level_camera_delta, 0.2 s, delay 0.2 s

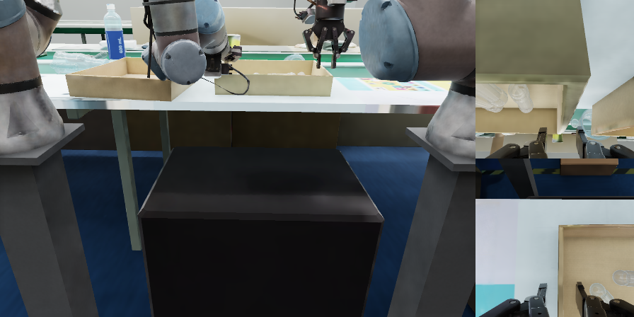R 244 147 959, 0 99 -16, -100 0 3, 35. L -53 147 1016, 5 43 90, -100 1 5, 36. Camera 217, 0 41 91, 100 -1 0

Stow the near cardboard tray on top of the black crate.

R454449491515502500501 L462449494481502501501
